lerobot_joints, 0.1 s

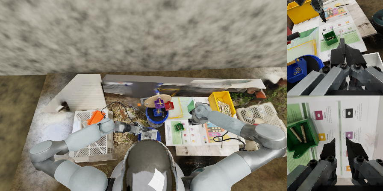R joints 43 28 -108 101 141 -36 39, 385 -349 71, 0 0 -100, -6 -100 0, 15. L joints 8 -28 57 -110 -30 -13 30, 320 -21 198, 1 -92 -40, -95 12 -30, 6. Camera 59 8 1267, 44 1 -90, -1 -100 -2
{"right_j1.pos": 42.5, "right_j2.pos": 27.6, "right_j3.pos": -107.7, "right_j4.pos": 100.9, "right_j5.pos": 141.0, "right_j6.pos": -36.2, "right_j7.pos": 38.7, "right_grip.pos": 16, "left_j1.pos": 7.5, "left_j2.pos": -28.2, "left_j3.pos": 57.2, "left_j4.pos": -110.3, "left_j5.pos": -30.4, "left_j6.pos": -13.1, "left_j7.pos": 30.0, "left_grip.pos": 6}

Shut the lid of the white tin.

{"right_j1.pos": 42.0, "right_j2.pos": 25.7, "right_j3.pos": -108.4, "right_j4.pos": 98.1, "right_j5.pos": 137.8, "right_j6.pos": -38.2, "right_j7.pos": 35.6, "right_grip.pos": 16, "left_j1.pos": 10.3, "left_j2.pos": -26.6, "left_j3.pos": 56.6, "left_j4.pos": -112.2, "left_j5.pos": -25.0, "left_j6.pos": -15.2, "left_j7.pos": 26.2, "left_grip.pos": 0}
